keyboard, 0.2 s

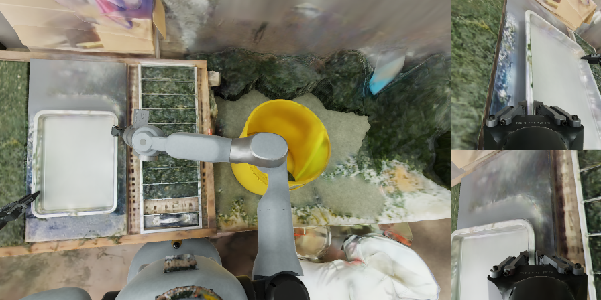R -254 903 414, -53 72 44, 84 49 21, 13. L -500 977 169, 42 42 80, 80 -59 -11, 13. Camera 1106, 18 91 36, 98 -19 0

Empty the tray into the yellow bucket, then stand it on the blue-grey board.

R> f3 w1 x13 L> f3 w1 x13
